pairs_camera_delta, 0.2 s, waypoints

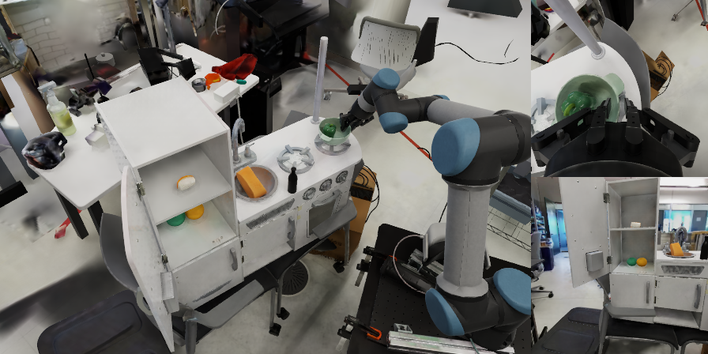R 306 -184 1499, -24 42 88, 95 -6 30, 26. Camera 1312, 0 -68 -74

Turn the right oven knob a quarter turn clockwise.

position x=+0 y=+0 z=-2 grip=+1
